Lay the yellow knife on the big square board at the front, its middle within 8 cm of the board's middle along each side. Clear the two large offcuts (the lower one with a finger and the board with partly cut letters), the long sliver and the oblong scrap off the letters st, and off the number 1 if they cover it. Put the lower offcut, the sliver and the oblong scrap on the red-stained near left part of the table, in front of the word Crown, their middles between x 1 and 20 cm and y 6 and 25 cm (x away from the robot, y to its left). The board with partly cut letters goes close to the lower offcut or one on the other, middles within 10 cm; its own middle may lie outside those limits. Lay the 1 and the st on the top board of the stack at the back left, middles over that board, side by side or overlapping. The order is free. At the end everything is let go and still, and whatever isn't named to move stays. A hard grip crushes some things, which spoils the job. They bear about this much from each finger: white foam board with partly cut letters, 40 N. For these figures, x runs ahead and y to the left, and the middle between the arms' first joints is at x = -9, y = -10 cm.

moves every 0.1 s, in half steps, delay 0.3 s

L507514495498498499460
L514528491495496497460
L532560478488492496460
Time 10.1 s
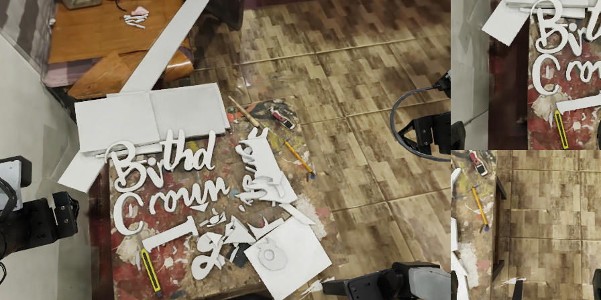C565 R595625316490588547597500522098 L421626277491588546598499522098

L545578469488490498477
L559602456482484495489
L561614453479478496500
L560626450476474494500
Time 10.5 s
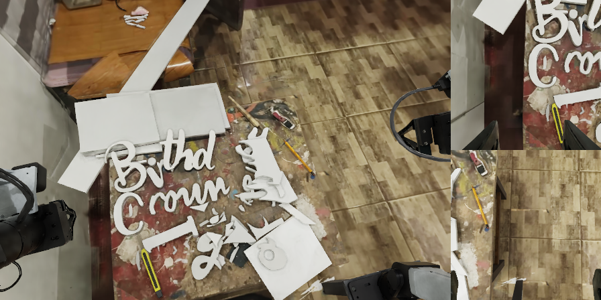C565 R595625316490588547597500522098 L426637274494592538597497523037

L560628450476472494500
L557624451478472495500
L557618455479472496500
L547598461484474496500
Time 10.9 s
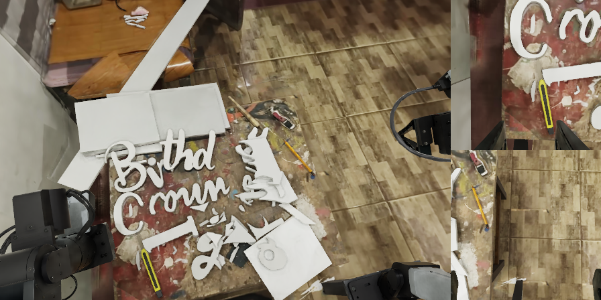C565 R595625316490588547597500522098 L438659265496597523596497529037

L539582468486474497500
L526556480491480500500
L518542487494484499500
L509522496497488501500
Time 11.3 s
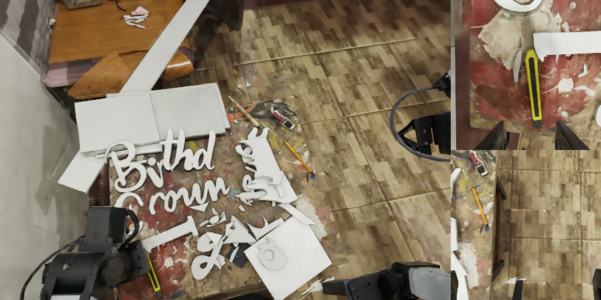C565 R595625316490588547597500522098 L448678258498599510592498538037

L503510499499492502500
hold
hold
hold
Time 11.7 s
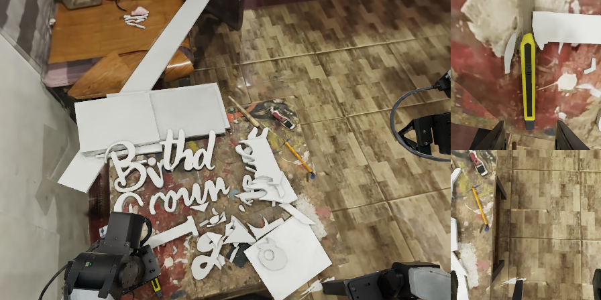C565 R595625316490588547597500522098 L450683256498600506590499544037

hold
hold
hold
hold
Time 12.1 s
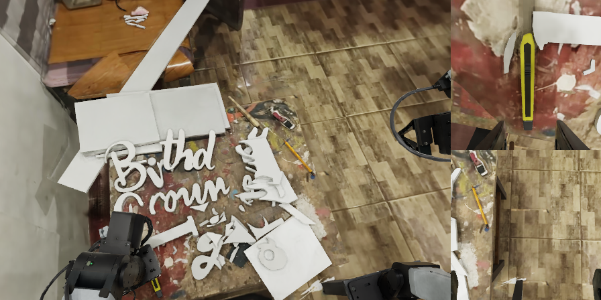C565 R595625316490588547597500522098 L451683256498600506589499545037

hold
L500512500
L500526500
L499548497
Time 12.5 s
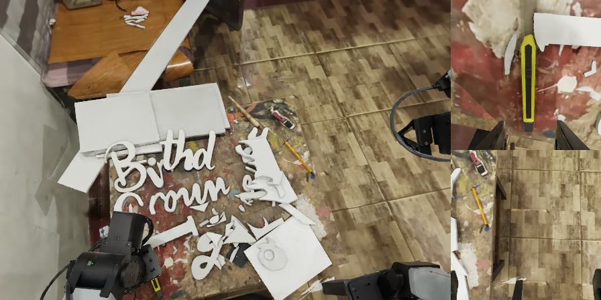C565 R595625316490588547597500522098 L450683256497600506589500545037

L497562496
L497562494496502500500
L497556492
L498542495
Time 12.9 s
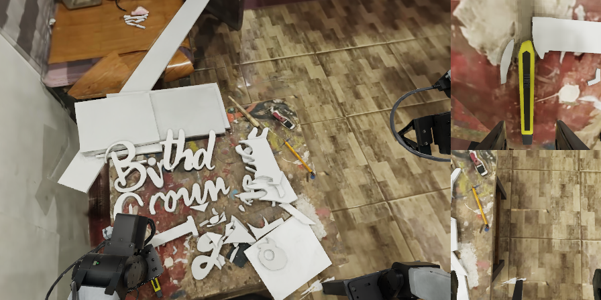C565 R595625316490588547597500522098 L450690257497600508589499545037

L498534495
L497524496
L497520496
L498512499
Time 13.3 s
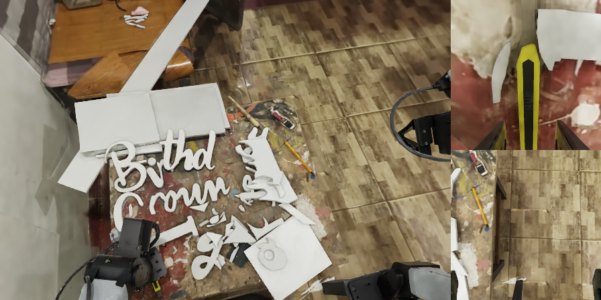C565 R595625316490588547597500522098 L450698256497600507589500545037

L498506499
hold
hold
hold
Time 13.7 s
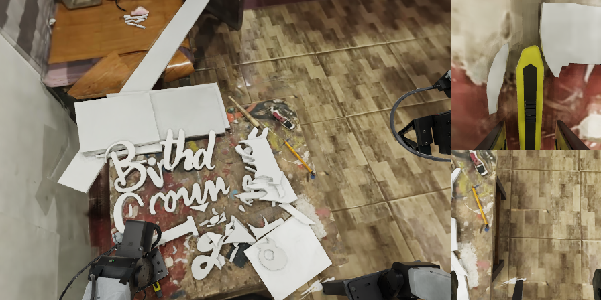C565 R595625316490588547597500522098 L450701256497600506589500545037

L497500501500502500494
L498500499500502500494
L500500500500502500489
L500500500500502500489
L500500500500500500489
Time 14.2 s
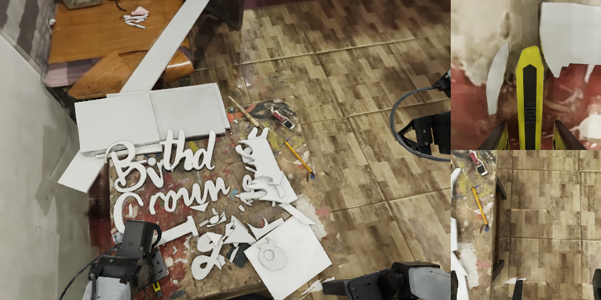C565 R595625316490588547597500522098 L450701256497600506590500544031

L500498500501500498489
L500500500501500498490
L500500500501500498492
L500500500500500500493
